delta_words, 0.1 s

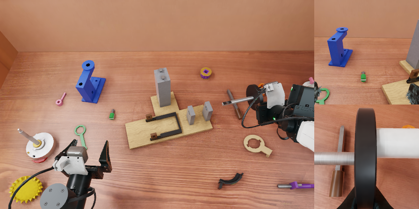R 318 671 359, -13 72 68, 98 -1 20, 13. L -230 579 201, 6 14 99, 100 0 -6, 92. Camera 754, -5 87 49, 100 6 0

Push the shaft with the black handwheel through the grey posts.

R left 13 up 2 tipaway 2 ccw 2 tipleft 1 close 13 L right 0 tipaway 0
